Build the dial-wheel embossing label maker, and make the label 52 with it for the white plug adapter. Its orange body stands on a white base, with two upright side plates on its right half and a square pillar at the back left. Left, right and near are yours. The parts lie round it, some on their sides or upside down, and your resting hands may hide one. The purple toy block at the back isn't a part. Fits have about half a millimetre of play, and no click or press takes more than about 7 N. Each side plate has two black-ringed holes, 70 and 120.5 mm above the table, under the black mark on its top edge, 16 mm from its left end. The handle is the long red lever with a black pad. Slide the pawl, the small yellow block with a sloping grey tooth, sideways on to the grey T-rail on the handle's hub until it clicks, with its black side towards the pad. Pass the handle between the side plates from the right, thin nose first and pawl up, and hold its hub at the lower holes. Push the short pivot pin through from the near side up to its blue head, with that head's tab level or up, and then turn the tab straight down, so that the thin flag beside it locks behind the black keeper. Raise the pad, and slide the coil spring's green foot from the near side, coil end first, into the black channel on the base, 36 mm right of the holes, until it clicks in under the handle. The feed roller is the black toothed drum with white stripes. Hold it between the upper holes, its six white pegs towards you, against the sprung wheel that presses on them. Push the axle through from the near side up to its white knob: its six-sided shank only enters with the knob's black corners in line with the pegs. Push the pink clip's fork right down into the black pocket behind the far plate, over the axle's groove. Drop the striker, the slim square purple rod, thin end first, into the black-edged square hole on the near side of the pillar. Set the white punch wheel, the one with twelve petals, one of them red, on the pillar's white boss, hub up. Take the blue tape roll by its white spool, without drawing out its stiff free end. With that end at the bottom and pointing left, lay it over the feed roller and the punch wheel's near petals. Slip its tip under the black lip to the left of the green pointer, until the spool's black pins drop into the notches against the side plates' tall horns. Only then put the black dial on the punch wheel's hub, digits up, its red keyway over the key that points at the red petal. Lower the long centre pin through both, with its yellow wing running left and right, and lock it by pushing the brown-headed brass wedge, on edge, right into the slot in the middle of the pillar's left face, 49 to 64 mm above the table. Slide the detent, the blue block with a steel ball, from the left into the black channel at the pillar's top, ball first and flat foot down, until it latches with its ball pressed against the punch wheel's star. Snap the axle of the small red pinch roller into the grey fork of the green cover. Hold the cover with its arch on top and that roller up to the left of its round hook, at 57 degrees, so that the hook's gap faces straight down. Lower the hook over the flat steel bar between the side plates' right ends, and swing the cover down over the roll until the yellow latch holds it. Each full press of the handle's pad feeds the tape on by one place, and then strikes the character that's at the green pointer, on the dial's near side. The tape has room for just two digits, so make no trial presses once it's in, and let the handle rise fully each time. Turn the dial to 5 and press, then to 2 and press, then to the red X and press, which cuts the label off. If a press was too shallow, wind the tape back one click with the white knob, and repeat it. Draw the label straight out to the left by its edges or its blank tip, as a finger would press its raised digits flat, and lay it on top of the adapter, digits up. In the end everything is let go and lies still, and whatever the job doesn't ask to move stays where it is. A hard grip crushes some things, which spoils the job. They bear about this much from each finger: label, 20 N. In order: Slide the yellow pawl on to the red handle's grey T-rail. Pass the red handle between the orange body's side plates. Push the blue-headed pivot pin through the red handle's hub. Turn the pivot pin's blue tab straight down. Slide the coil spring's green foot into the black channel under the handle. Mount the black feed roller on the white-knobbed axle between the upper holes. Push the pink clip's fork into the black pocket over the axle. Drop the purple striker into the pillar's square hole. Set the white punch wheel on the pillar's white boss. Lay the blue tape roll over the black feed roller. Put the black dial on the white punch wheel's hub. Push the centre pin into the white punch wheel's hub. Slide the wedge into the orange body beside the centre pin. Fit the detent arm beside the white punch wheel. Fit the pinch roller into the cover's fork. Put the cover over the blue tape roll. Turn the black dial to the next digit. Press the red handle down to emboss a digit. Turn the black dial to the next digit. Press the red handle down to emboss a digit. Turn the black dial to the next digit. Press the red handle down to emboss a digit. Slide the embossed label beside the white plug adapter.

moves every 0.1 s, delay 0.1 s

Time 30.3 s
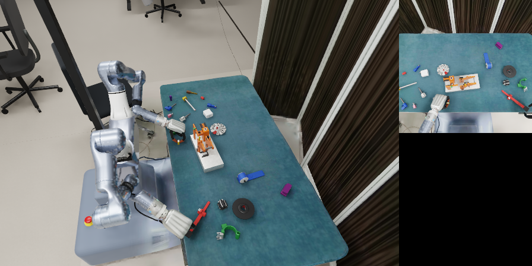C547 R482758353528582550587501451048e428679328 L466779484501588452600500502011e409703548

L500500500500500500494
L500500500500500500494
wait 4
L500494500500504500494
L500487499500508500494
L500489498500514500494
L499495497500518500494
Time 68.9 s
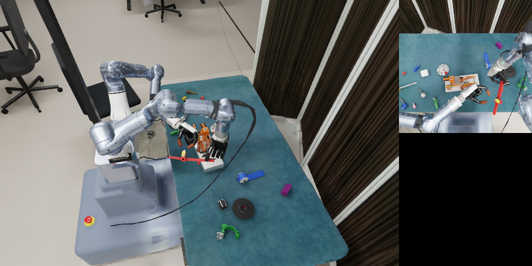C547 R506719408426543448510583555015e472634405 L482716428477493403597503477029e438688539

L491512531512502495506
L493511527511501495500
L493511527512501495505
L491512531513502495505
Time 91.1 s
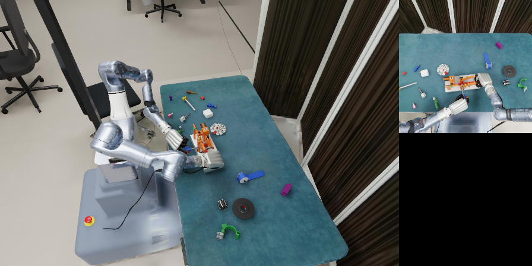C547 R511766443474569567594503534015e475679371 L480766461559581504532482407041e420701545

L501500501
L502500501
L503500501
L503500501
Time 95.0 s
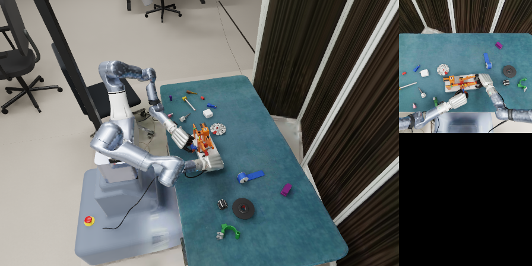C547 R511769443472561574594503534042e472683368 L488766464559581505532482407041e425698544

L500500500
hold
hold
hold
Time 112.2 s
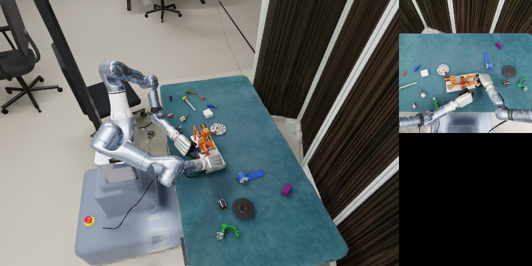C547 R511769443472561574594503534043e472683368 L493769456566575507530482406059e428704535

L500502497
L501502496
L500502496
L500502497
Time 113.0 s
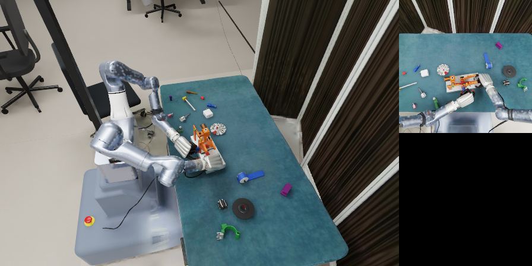C547 R511769443472561574594503534043e472683368 L494770454566575507529483406059e429705533

hold
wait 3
R502500497507499502500 L489494500
R505500493513499504500 L479488501
R509502485512500504500 L473485503500499502500
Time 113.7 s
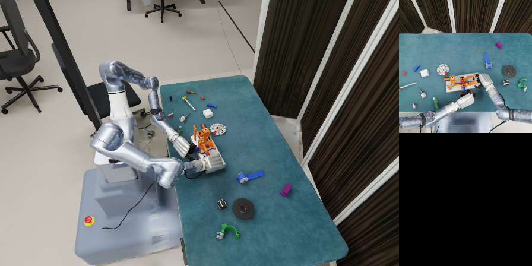C547 R511768443469552580594503535043e470684365 L490767453567574506528482406059e427705535

R509502486512500504500 L472485506500498503500
R507502488511499503500 L475494517500496504496
R505503490509499502500 L480505529501495505500
R504503492508499502500 L484508530501495505500
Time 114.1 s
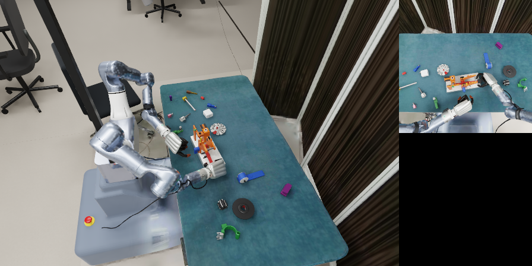C547 R514767439466534588593501536043e466688360 L479764458563577510533484407059e420703543

R504503492508499502500 L485506529501495504500
R504504491508499502500 L483506531501495504500
R504503492507500502500 L484506530502495504500
R502503495503500501500 L484505529502495504493
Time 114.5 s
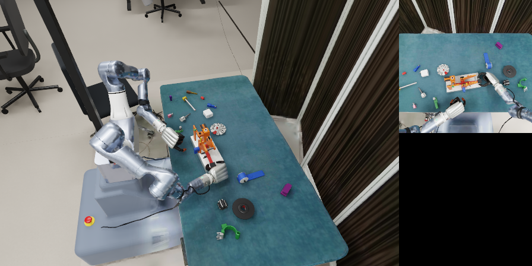C547 R516768436464521591593501536043e465691361 L473766470558580515540488409059e414700549

R500502499 L483506530501495505493
R499502500 L484506529501495505500
L484506529501495504500
L482506531501495504500
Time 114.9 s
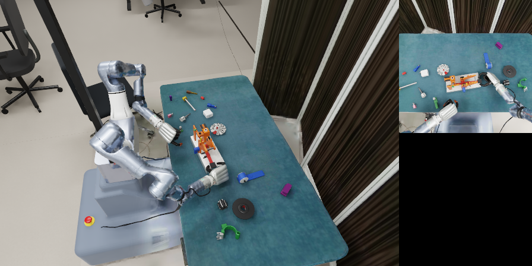C547 R516768435464520591593501536043e464692361 L466769481551584519547492412053e408696554

L483506529502495504500
L485505526501496503492
L487504523501496503492
L489503521502497503500
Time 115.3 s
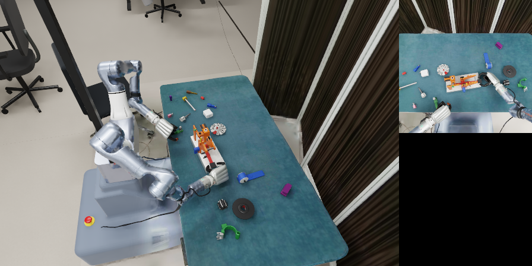C547 R516768436464520591593501536043e464692361 L460771491546586523552495415046e404692557

L491503516501497502500
L494502511
L495502508500499501500
L496501509500499502500
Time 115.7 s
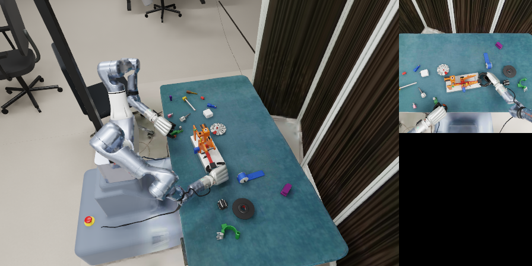C547 R516768436464520591593501536043e464692361 L457772496543587526555498416044e401690558

L496501509
L496501508501499501500
L496502507
L496502507500498501500
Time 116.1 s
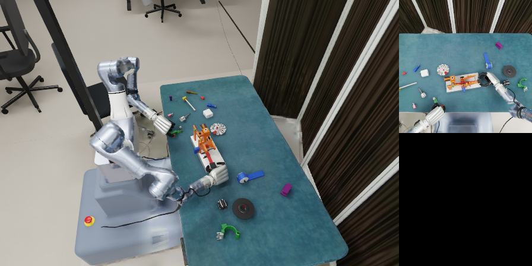C547 R516768436464520591593501536043e464692361 L456772499541587527556499417044e401688559

L496501507
L497500505
L499500503
hold
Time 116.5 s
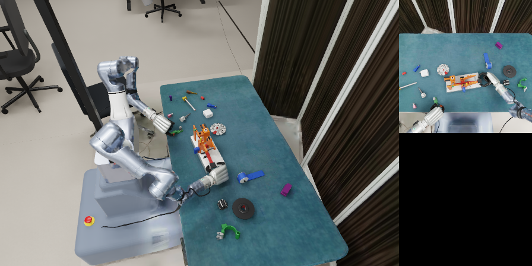C547 R516768436464520591593501536043e464692361 L455773501540588527557499418044e400689559

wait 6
L500507500
L500512500
L500510498
L501507499
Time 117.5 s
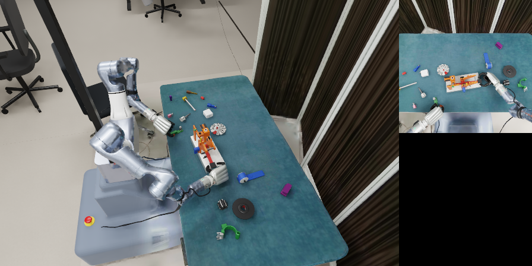C547 R516768436464520591593501536043e464692361 L455776501540587527557500418044e400690558

L501507500
L501507499
L501506498
L502507499
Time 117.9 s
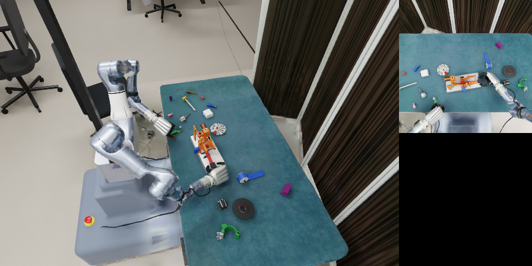C547 R516768436464520591593501536044e464692361 L455779502540587527557500418044e400692557

L502507500
L501504499
L500501498500501500480
L500500498500501500480
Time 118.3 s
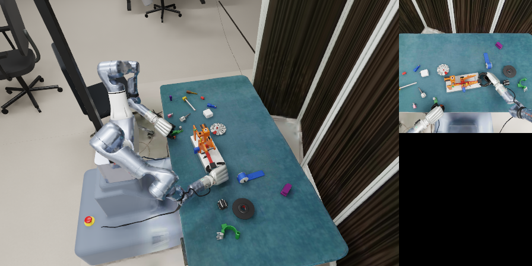C547 R516768436464520591593501536044e464692361 L455781502540587527557500418038e401694556

L500500499500501500495
hold
hold
hold
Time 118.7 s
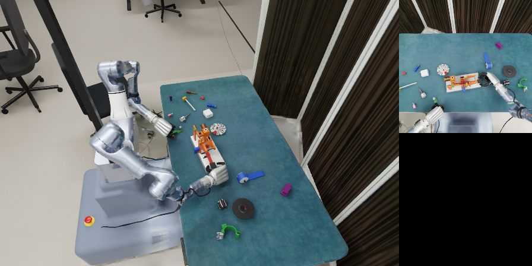C547 R516768436464520591593501536044e464692361 L455781502540587527556499417022e401694556

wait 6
L500500500500500500478
L500500500500500500478
L500500500500500500490
L500500500500500500490
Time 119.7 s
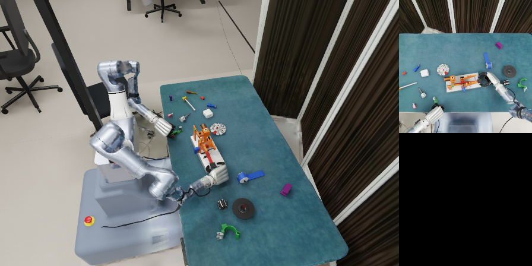C547 R516768436464520591593501536044e464692361 L455781502540587527556499417015e401692557

L500500500500500500490
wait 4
L500491500
L500482500
L501475500
L501472501
L501474501
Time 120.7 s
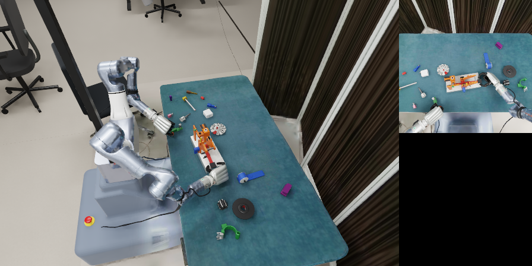C547 R516768436464520591593501536044e464692361 L455771501540587527556499417015e401687559

L501478501
L501488501
L501496501
hold
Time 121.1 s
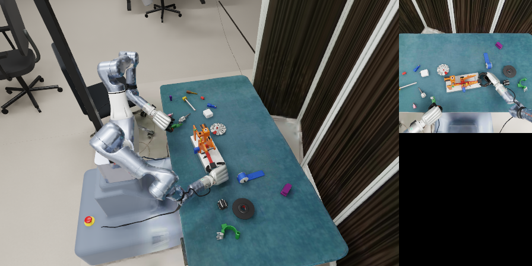C547 R516768436464520591593501536044e464692361 L455766502540587527556500417015e401682561

hold
hold
R500500500500500500478 L502498487499502499490
R500500500500500500478 L503497475498504497490
R500500500500500500492 L503496466497505496490
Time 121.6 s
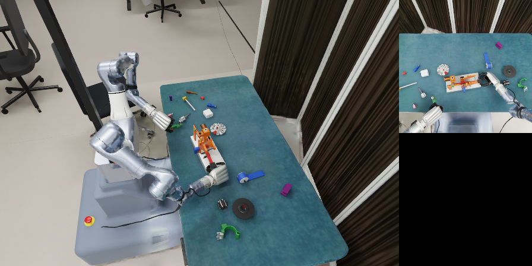C547 R516768436464520591593501536033e464693361 L456766499542587526555499416015e401683561

L503496464497506495490
L503496466497506496490
R500497500498500499500 L504496466498506496490
R500495500496500498500 L504495465498506495490
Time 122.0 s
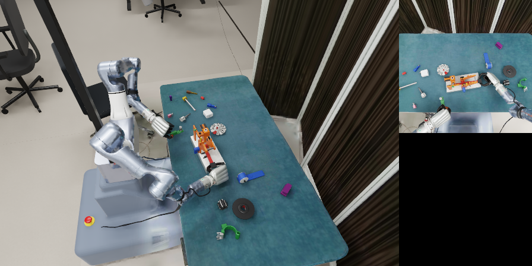C547 R516768436464522591593500536029e464692361 L457764483550584519546492412015e403691557

R500493500495500498500 L503496464497506495490
R500492500494500498500 L503496463497506495490
R500491500493500498500 L504495463497506495490
R500490500493500498500 L504495463497506496490
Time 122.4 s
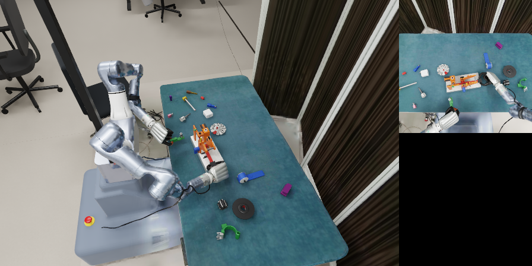C547 R516765435466532588593500536029e465687358 L459762469557581511538486408015e407698552

R499488501493500498500 L507496464498505497490
R499487502492500498500 L510498464499505499490
R500487502492500498500 L511499466500505499490
R499487503492499497500 L518503472502502504490
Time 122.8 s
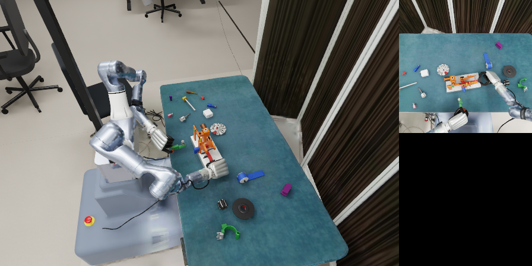C547 R516762435467542584593500536029e467681356 L462761456560579506531484406015e411703547

R499487503491500497500 L525508477504500509490
R499488503492500497500 L525508480504499510490
R498487504492500497500 L523509485504498509490
R499487504492500497500 L522510489504498509490
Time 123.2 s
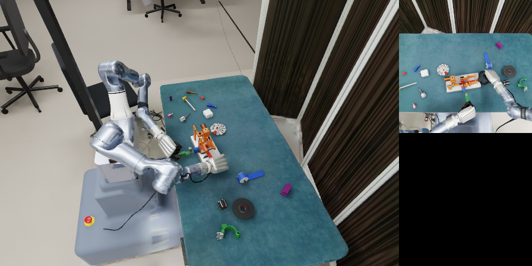C547 R516757436470556577593501536029e471674358 L473764447552585512532494405015e419706540

R499488504493500497500 L520510492503498508490
R499493503496500498500 L510506494501499505490
R499493503496500498500 L507506499
R499491504494499498500 L508508501
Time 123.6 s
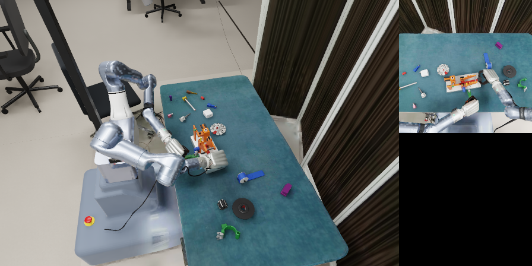C547 R515754437472563572593501536029e474669362 L479768445545588515534499406015e426705536

R499491504494499498500 L509507502e505498498
R499493504496500498500 L506505501e506497498
R499493504496500498500 L504502501
R499493504495500498500
